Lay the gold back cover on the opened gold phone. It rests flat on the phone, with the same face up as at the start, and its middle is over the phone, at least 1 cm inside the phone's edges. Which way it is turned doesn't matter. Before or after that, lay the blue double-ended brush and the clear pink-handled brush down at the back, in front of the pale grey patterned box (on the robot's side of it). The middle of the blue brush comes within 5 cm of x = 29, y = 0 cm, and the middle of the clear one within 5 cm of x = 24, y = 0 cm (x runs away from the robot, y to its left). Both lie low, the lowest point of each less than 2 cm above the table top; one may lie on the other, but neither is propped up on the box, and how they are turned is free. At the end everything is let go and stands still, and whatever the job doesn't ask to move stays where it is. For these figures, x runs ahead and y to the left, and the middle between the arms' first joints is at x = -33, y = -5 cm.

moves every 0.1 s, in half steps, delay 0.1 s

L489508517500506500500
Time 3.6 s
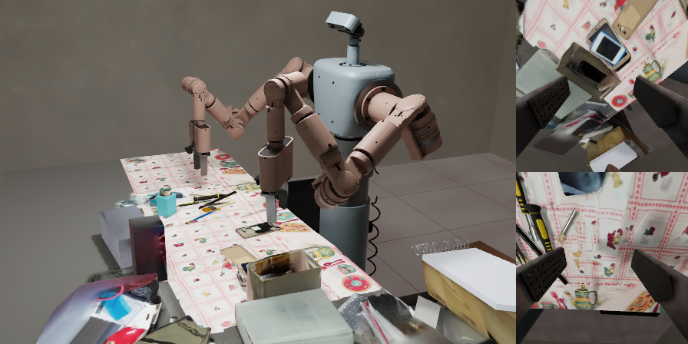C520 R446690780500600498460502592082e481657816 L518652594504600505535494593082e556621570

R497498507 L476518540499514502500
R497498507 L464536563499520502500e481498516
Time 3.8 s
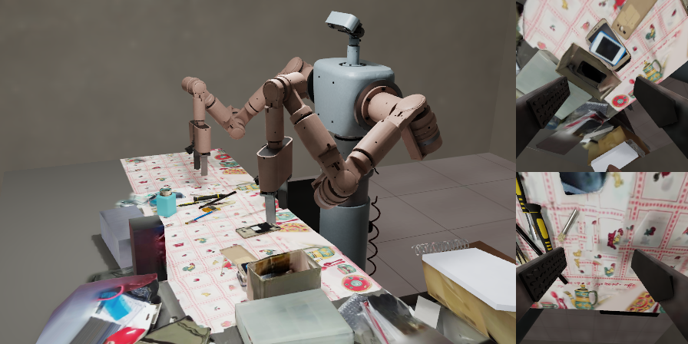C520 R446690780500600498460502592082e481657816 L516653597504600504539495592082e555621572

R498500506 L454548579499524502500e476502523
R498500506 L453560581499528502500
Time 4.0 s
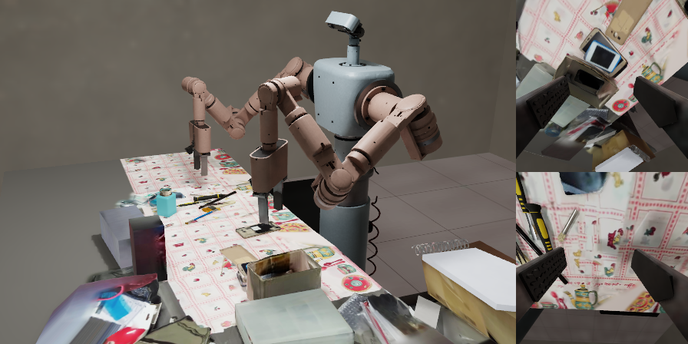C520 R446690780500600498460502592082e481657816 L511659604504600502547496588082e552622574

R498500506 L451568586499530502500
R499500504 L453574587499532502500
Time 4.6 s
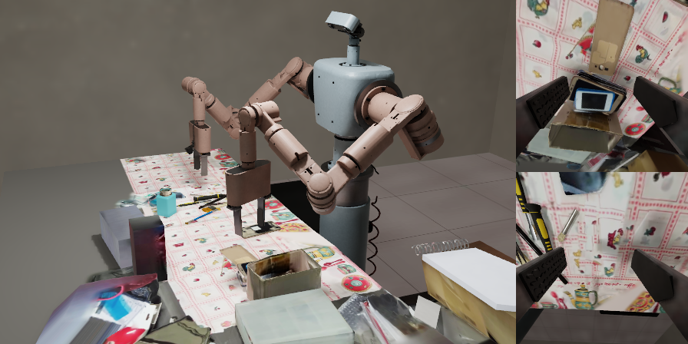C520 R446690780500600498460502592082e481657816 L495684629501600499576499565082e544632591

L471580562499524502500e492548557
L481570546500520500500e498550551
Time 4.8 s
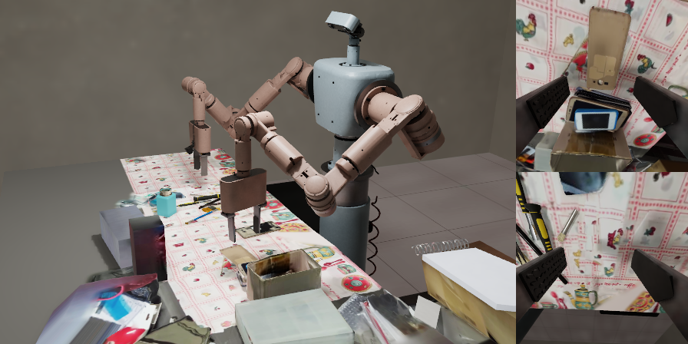C520 R446690780500600498460502592082e481657816 L493692634501600498581501558082e543637596

L489560534502518501500
L495546519502508501500
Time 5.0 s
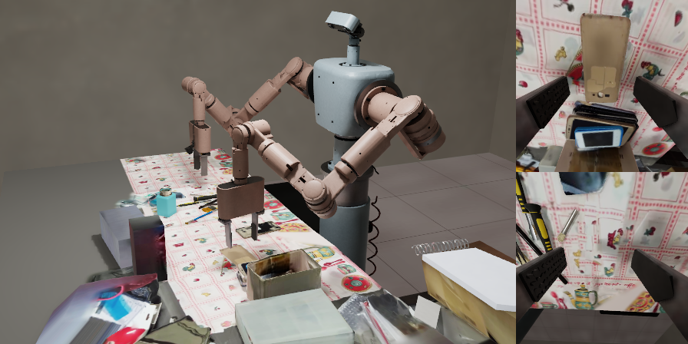C520 R446690780500600498460502592082e481657816 L492697636500600498584501554082e543639598

L498536510
L499526508e511536523
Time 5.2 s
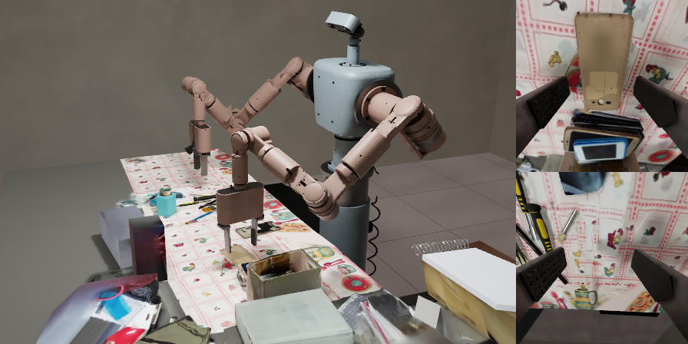C520 R446690780500600498460502592082e481657816 L491701636500600498584501554082e544642600

L501520509e511536528
L500512513
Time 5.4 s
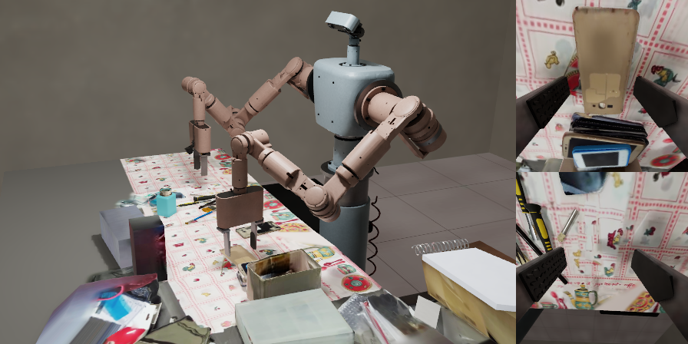C520 R446690780499600498460502592082e481657816 L491703636500600498584501554082e545644601

L498504510
L499500508
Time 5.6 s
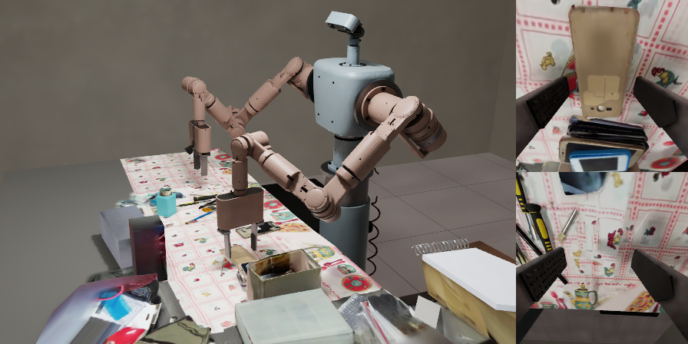C520 R446690780499600498460502592082e481657816 L491703636501600498584500554082e545645602

L499498508
L499500508
L500500504
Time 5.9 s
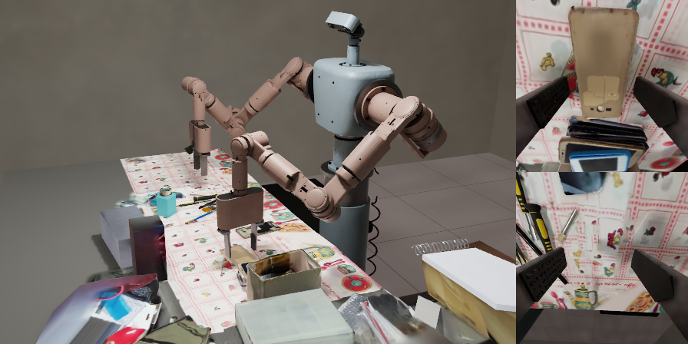C520 R446690780499600498460502592082e481657816 L491703637501600498584500554082e545645602

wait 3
L499506502
L499512504500502500500
L500516504
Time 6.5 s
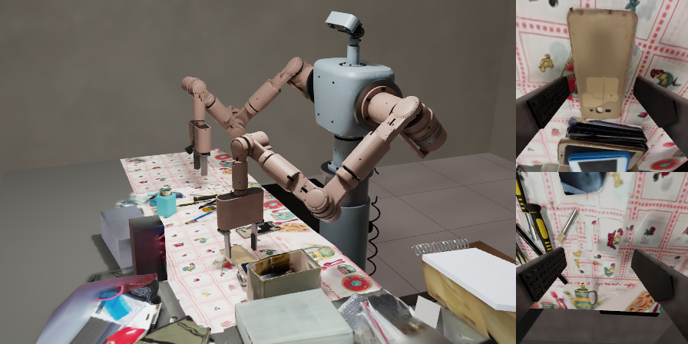C520 R446690780499600498460502592082e481657816 L491704637501600499585500553082e546646602

L501518503e510522514
L500518500e509524516
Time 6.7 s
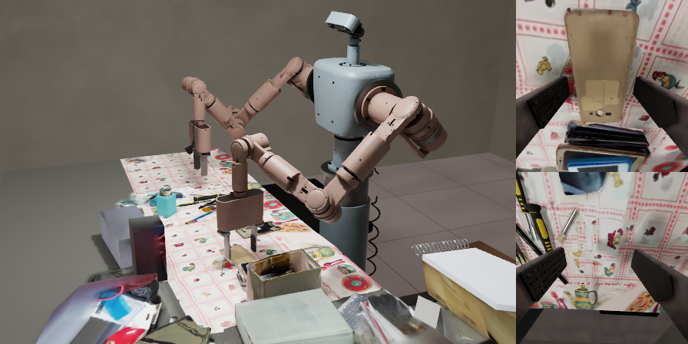C520 R446690780499600498460502592082e481657816 L491706638500600499585501553082e546648603

L501516503
L502510501
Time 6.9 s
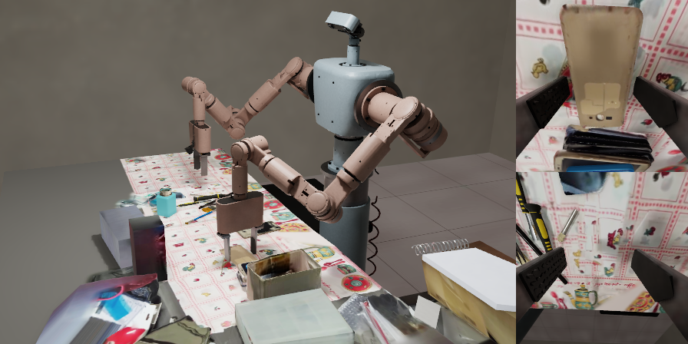C520 R446690780499600498460502592082e481657816 L491708638501600499585500553082e547649604

L500508500
L500504500500500500485
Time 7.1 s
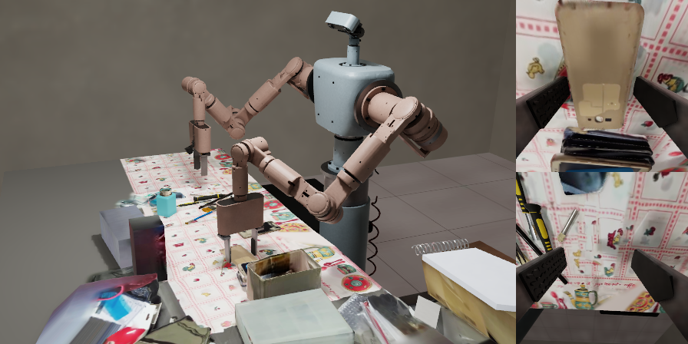C520 R446690780499600498460502592082e481657816 L491709638501600499585500553082e547650605

L500500500500500500485
L501500498500500500493
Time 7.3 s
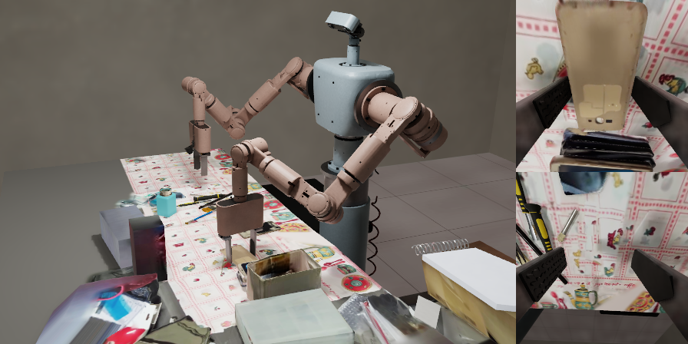C520 R446690780499600498460502592082e481657816 L491709638501600499585500553075e547650605

L500500500500500500494
L500500500500500500494
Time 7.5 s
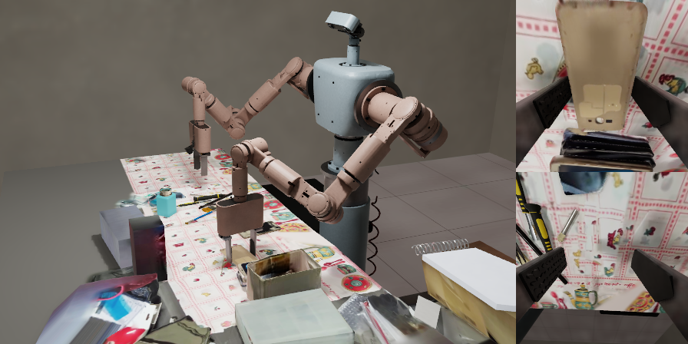C520 R446690780499600498460502592082e481657816 L491709638501600499585500553075e547650605

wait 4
L502482507500498500505
L504464512500494500500
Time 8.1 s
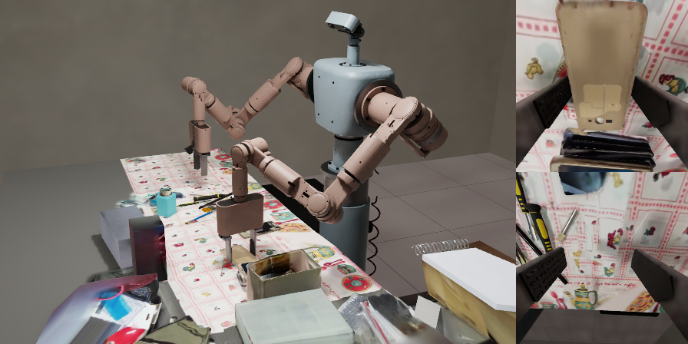C520 R446690780499600498460502592082e481657816 L492708638501600498584500554075e547649605

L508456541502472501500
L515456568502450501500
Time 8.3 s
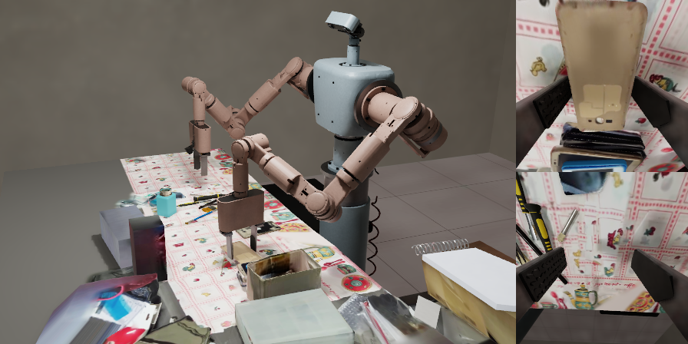C520 R446690780499600498460502592082e481657816 L493703641501600499578500563072e545649608

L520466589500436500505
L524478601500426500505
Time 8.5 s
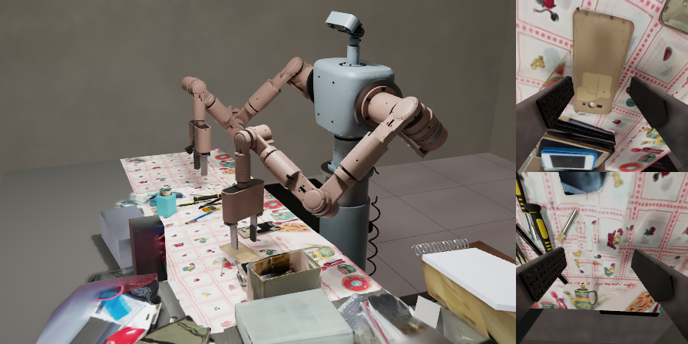C520 R446690780499600498460502592082e481657816 L495699652501600498553501585069e544651619

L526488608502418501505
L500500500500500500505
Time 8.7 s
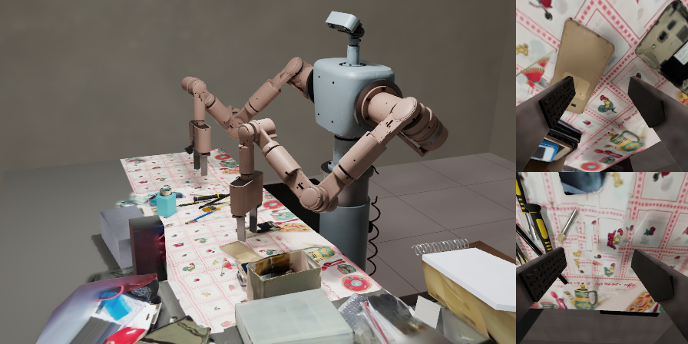C520 R446690780499600498460502592082e481657816 L497698660501600499530501595066e544652623

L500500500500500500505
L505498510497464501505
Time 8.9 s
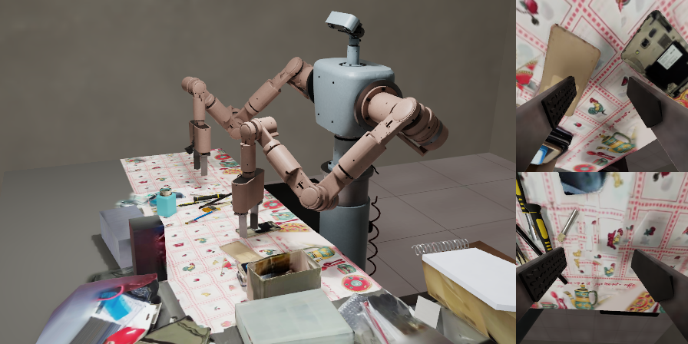C520 R446690780499600498460502592082e481657816 L497698657501600498531502595063e544653627

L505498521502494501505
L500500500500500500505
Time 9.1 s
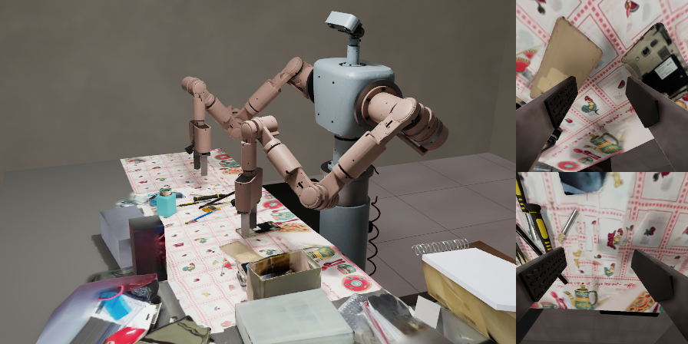C520 R446690780499600498460502592082e481657816 L497698661500600499530501595060e544653628

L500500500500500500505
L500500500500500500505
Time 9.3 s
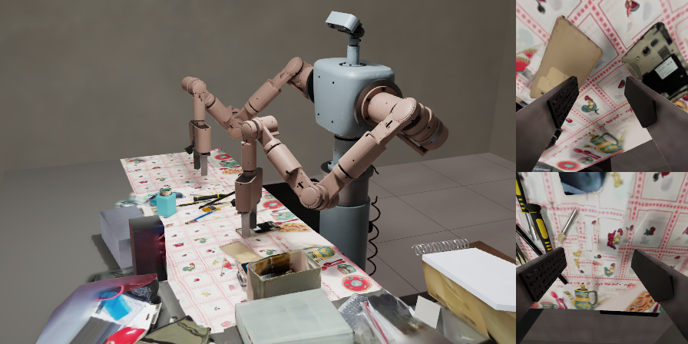C520 R446690780499600498460502592082e481657816 L497698661500600499530501595057e544653628

L500500500500500500505
L500500500500500500505
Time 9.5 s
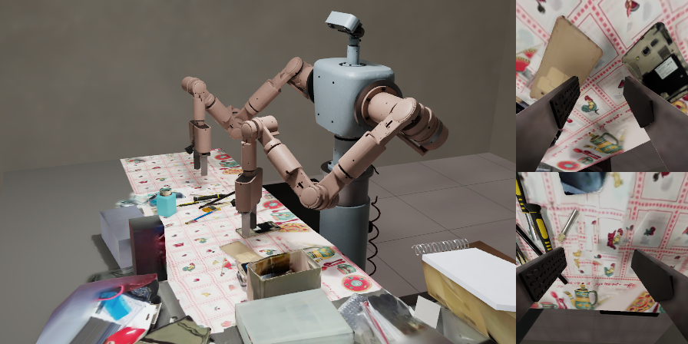C520 R446690780499600498460502592082e481657816 L497698661500600499530501595053e544653628

L500500500500500500505
L500500500500500500505
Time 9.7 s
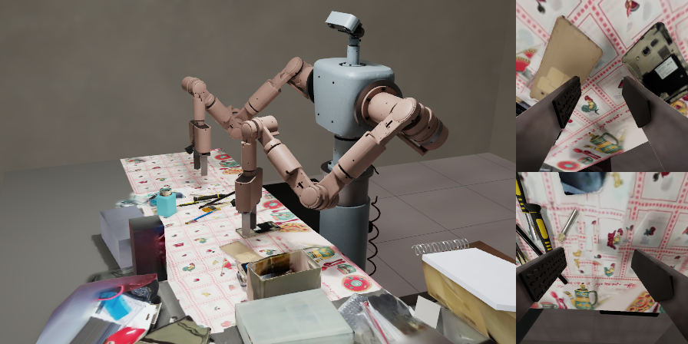C520 R446690780499600498460502592082e481657816 L497698661500600499530501595050e544653628

L500500500500500500505
L500500500500500500505
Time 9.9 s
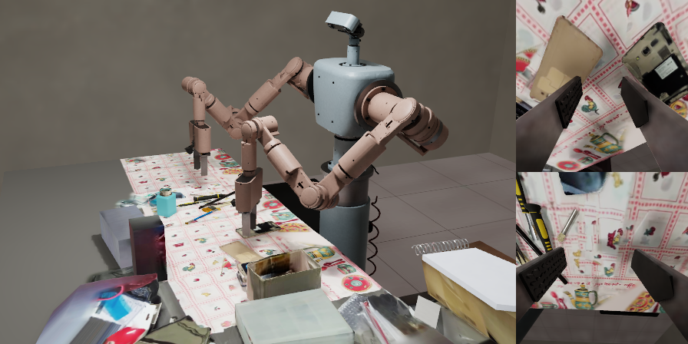C520 R446690780499600498460502592082e481657816 L497698661500600499530501595047e544653628

L500500500500500500505
L500500500500500500505
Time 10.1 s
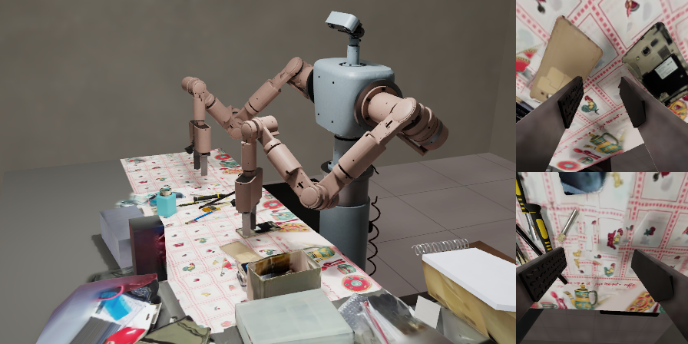C520 R446690780499600498460502592082e481657816 L497698661500600499530501595044e544653628

L500500500500500500505
L500500500500500500505
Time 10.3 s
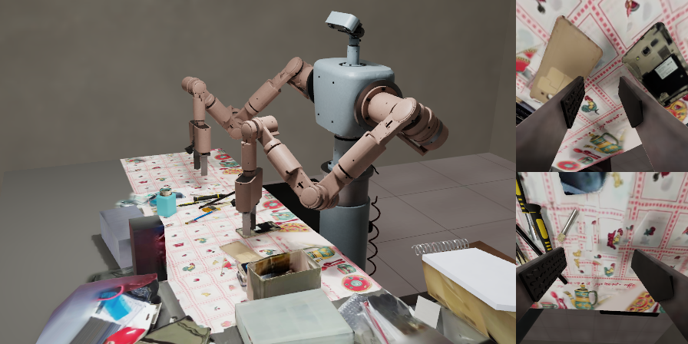C520 R446690780499600498460502592082e481657816 L497698661500600499530501595041e544653628

L500500500500500500505
L500500500500500500505
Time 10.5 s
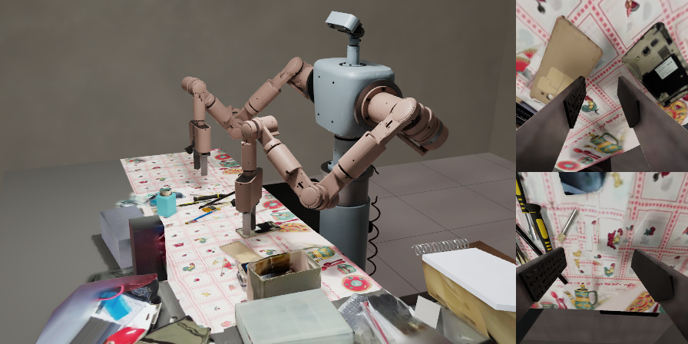C520 R446690780499600498460502592082e481657816 L497698661500600499530501595038e544653628

L500500500500500500505
L500500500500500500505
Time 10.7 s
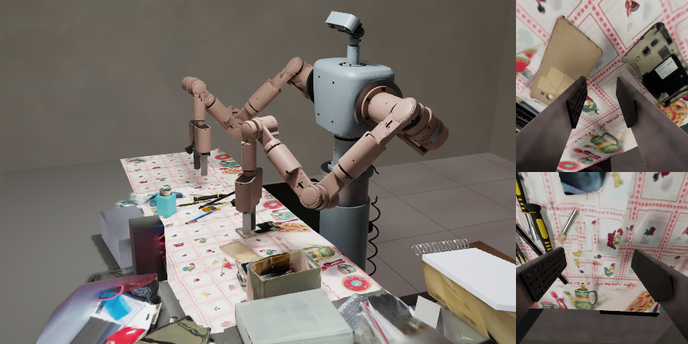C520 R446690780499600498460502592082e481657816 L497698661500600499530501595034e544653628

L500500500500500500505
L500500500500500500505
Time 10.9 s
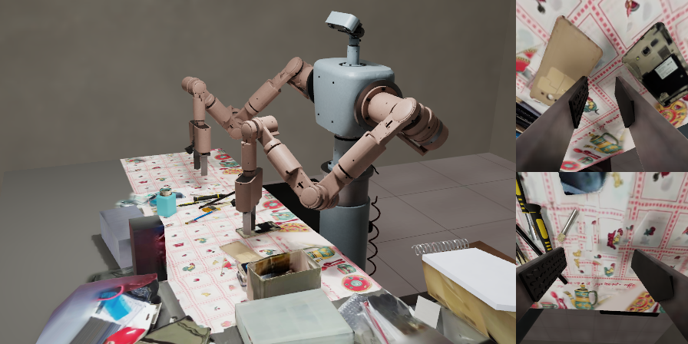C520 R446690780499600498460502592082e481657816 L497698661500600499530501595031e544653628

L500500500500500500505
L500500500500500500505
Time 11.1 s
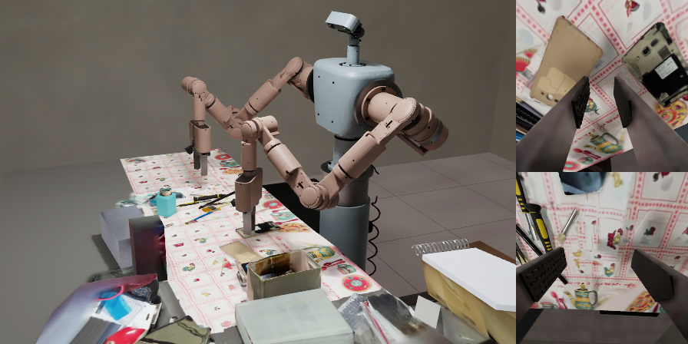C520 R446690780499600498460502592082e481657816 L497698661500600499530501595028e544653628

L500500500500500500505
L500500500500500500505
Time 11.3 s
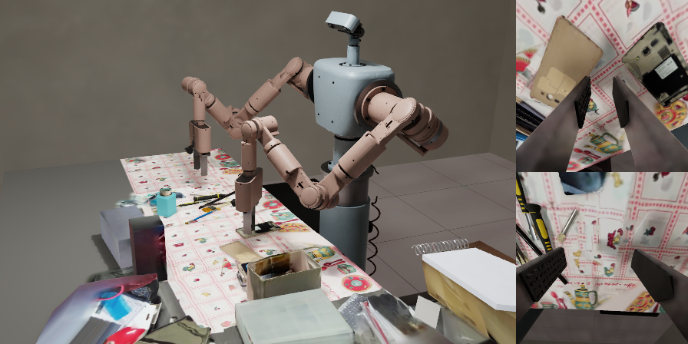C520 R446690780499600498460502592082e481657816 L497698661500600499530501595025e544653628

L500500500500500500505
L500500500500500500505
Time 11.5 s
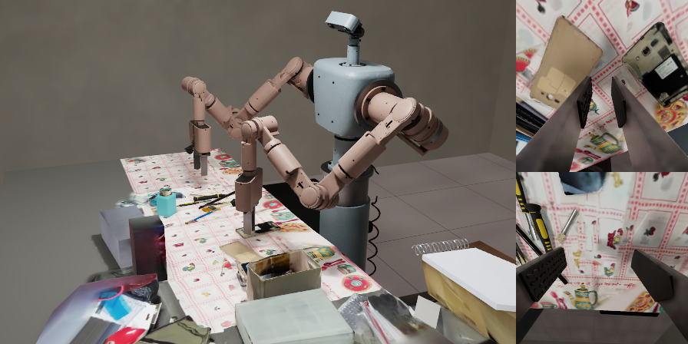C520 R446690780499600498460502592082e481657816 L497698661500600499530501595021e544653628

L500500500500500500505
L500500500500500500505
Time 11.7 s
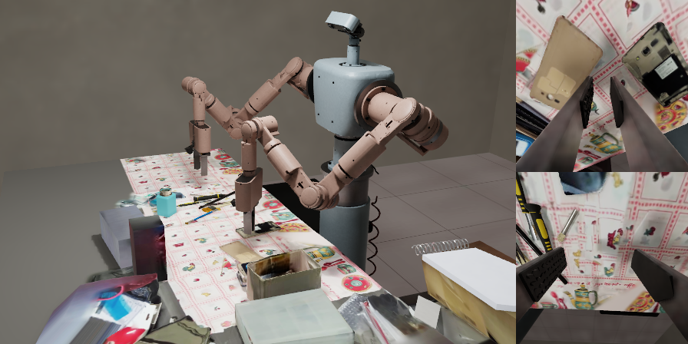C520 R446690780499600498460502592082e481657816 L497698661500600499530501595019e544653628

L500500500500500500505
L500500500500500500505
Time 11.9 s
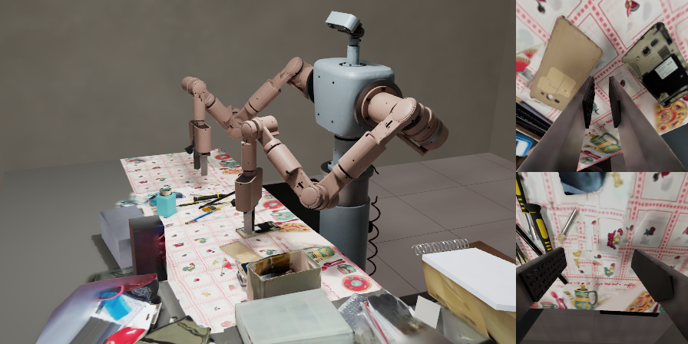C520 R446690780499600498460502592082e481657816 L497698661500600499530501595015e544653628

L500500500500500500505
L500500500500500500505
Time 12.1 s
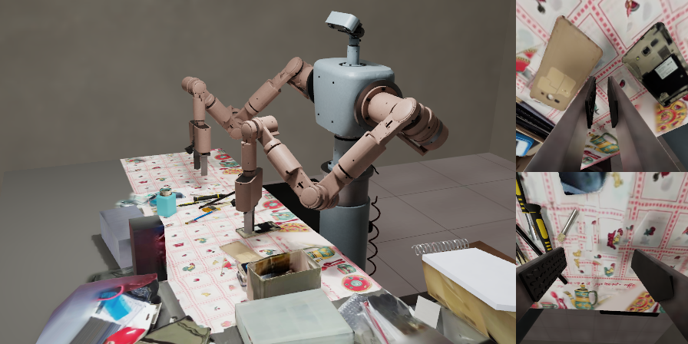C520 R446690780499600498460502592082e481657816 L497698661500600499530501595012e544653628

L500500500500500500505
L500500500500500500505
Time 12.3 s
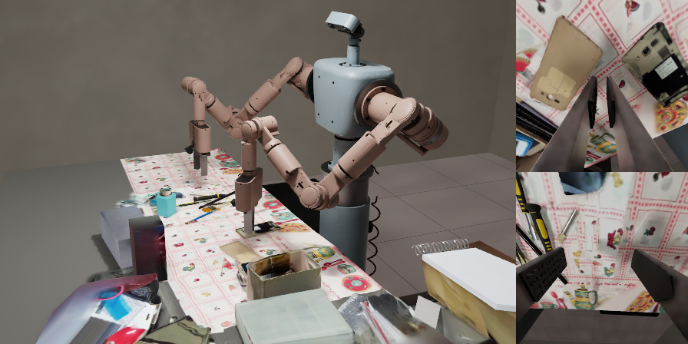C520 R446690780499600498460502592082e481657816 L497698661500600499530501595008e544653628

L500500500500500500505
L500500500500500500505
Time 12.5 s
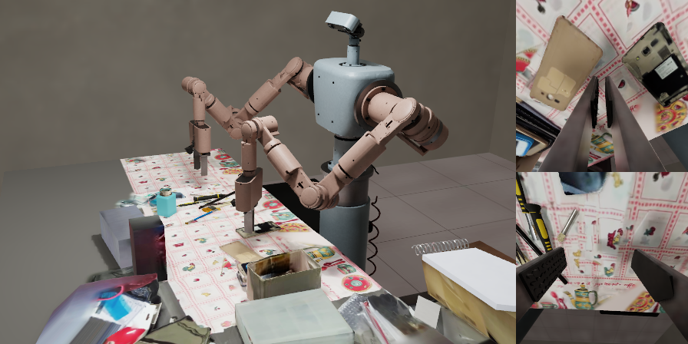C520 R446690780499600498460502592082e481657816 L497698661500600499530501595006e544653628

L500500500500500500505
L500500500500500500505
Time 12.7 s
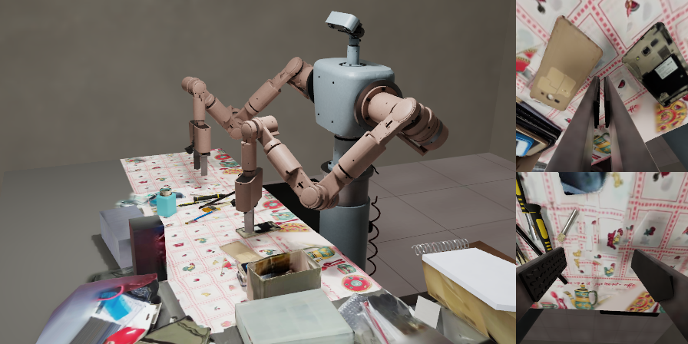C520 R446690780499600498460502592082e481657816 L497698661500600499530501595002e544653628

L500500500500500500505
L500500500500500500505
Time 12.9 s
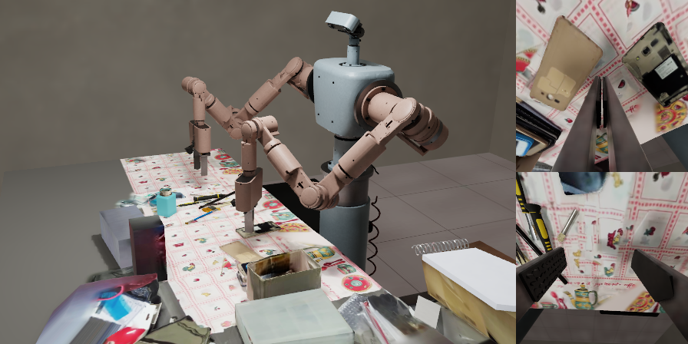C520 R446690780499600498460502592082e481657816 L497698661500600499530501595000e544653628

hold
hold
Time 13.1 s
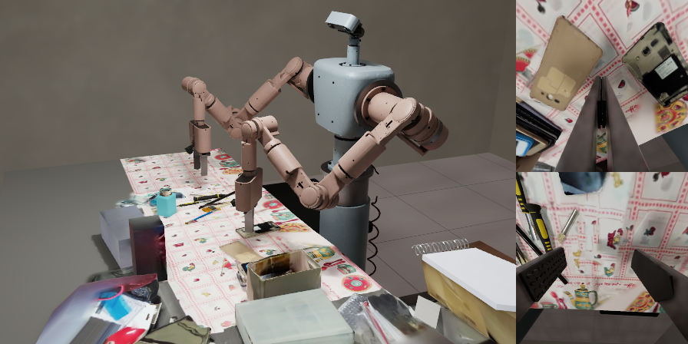C520 R446690780499600498460502592082e481657816 L497698661500600499530501595000e544653628

L494494481500520500540
L489490462500542500540
